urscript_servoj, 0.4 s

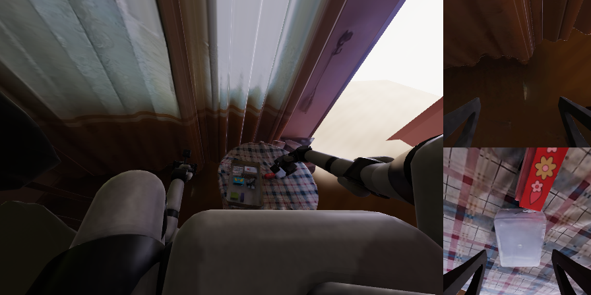R joints -32 33 -42 -52 -54 -17 -53, 521 -335 45, 5 -11 -99, 89 46 0, 73. L joints 17 16 2 -109 -4 42 -3, 529 283 78, 71 14 -69, -3 -97 -22, 89. Torso joints 508. Base. Camera 65 61 722, 70 0 -72, 0 -100 0
servoj([-0.5659, 0.5821, -0.7354, -0.9120, -0.9361, -0.2891, -0.9260]) # right
rq_move(49) # right
servoj([0.3033, 0.2743, 0.0411, -1.9030, -0.0733, 0.7416, -0.0437]) # left
rq_move(2) # left
set_torso([0.508])
set_base([0.000, 0.000, 0.0000])

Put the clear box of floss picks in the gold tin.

servoj([-0.5510, 0.5305, -0.6822, -0.8433, -1.0019, -0.3196, -0.9038]) # right
rq_move(48) # right
rq_move(1) # left
set_base([0.000, 0.000, 0.0003])
